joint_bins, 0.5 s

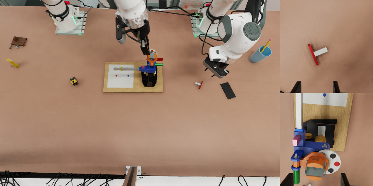R joints 46 18 8 -96 8 126 134, 398 58 319, 0 26 -97, -100 -8 -2, 71. L joints 74 -19 -88 -146 -31 141 58, 433 436 133, 0 -1 -100, -75 -66 1, 50. Camera 840 27 936, -32 0 -95, -1 100 0

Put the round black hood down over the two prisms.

129 112 130 106 108 123 95 206 128 128 128 128 128 128 128 145
